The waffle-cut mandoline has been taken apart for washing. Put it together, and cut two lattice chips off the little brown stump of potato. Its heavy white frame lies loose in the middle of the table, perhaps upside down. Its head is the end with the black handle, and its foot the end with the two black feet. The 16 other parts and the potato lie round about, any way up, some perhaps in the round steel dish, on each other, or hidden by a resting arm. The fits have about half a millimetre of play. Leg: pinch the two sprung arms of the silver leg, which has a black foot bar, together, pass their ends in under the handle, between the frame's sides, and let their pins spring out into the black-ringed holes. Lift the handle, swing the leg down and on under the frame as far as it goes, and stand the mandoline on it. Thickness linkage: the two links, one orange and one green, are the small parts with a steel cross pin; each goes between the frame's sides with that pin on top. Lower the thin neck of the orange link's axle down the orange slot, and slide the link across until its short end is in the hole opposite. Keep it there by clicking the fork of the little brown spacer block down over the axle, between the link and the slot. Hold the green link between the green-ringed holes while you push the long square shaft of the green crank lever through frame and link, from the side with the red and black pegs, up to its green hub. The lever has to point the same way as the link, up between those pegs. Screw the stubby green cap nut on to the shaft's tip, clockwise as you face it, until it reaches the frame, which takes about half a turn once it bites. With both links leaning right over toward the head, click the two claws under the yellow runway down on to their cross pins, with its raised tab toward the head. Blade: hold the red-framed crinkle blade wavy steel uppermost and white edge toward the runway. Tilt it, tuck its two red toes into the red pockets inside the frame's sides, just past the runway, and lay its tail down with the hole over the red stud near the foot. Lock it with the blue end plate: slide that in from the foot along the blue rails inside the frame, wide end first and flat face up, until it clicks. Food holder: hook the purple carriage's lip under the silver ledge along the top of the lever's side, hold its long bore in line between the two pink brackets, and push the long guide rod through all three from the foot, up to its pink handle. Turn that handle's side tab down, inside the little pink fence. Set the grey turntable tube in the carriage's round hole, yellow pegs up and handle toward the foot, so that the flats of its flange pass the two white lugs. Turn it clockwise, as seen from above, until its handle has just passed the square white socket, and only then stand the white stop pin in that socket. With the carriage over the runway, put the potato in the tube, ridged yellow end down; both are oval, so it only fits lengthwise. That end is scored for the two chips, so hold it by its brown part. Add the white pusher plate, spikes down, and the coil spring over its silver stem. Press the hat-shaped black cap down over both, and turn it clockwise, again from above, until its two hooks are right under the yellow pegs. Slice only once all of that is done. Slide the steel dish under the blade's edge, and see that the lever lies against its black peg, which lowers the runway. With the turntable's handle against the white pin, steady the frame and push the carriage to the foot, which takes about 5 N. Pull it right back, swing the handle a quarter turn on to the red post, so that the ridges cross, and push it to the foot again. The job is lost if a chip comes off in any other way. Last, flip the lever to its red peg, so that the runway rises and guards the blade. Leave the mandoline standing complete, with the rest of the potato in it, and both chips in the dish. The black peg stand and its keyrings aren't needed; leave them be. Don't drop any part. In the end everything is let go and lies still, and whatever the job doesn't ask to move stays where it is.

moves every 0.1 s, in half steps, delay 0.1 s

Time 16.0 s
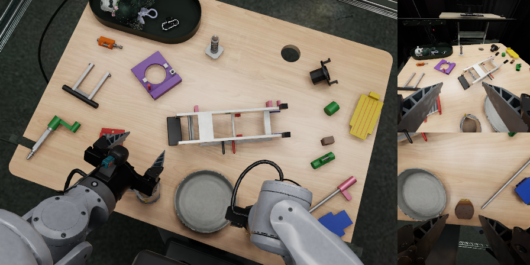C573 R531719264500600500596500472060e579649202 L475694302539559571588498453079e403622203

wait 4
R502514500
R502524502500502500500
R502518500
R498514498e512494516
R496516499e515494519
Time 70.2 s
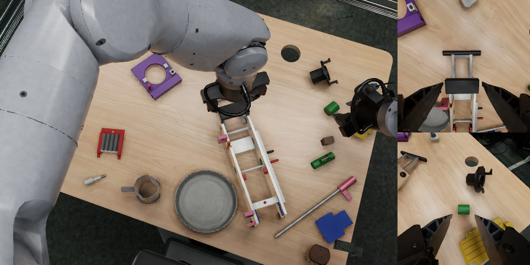C573 R583725331471587541580499560045e597620244 L520718328503600492596499529077e472594310

L500514498
L500514498
L500510500
L498506500
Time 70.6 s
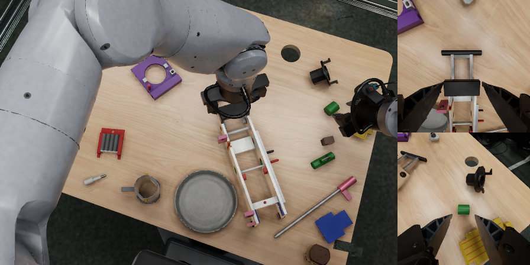C573 R583725331471587541580499560045e597620244 L520720328503600492596499529077e472596310

L498504500500500500460
L498502498500500500460
L500502500500500500460
L500502500500500500460
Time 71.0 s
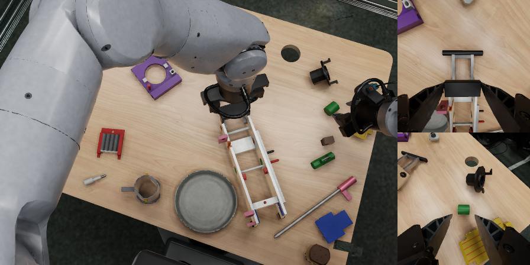C573 R583725331471587541580499560045e597620244 L520720328503600492596499529068e472596310

L500502500500500500460
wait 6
L500492498504500501490
L502484498507500503490
L505468493513502503490
